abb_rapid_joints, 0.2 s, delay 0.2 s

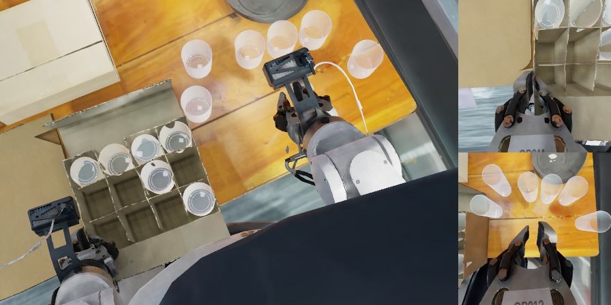R joints -105 -76 63 -109 -86 12 49, 375 -69 110, 64 23 -73, 31 -95 -2, 15. L joints 146 -95 -87 -118 87 11 -32, 171 271 72, 51 15 -85, 28 -96 0, 2. Camera 114 49 1115, 17 -1 -98, -8 -100 0
T_ROB_R: MoveAbsJ [-105.3,-76.3,63.0,-108.7,-86.0,12.3,49.1], vmax, fine, tool0;
T_ROB_R: g_MoveTo 14.8;
T_ROB_L: MoveAbsJ [145.8,-94.8,-87.5,-117.8,86.9,11.0,-31.7], vmax, fine, tool0;
T_ROB_L: g_MoveTo 1.7;

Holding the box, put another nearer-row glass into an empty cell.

T_ROB_R: MoveAbsJ [-104.9,-84.1,73.7,-105.5,-89.6,27.2,47.5], vmax, fine, tool0;
T_ROB_R: g_MoveTo 16.3;
T_ROB_L: g_MoveTo 0.0;
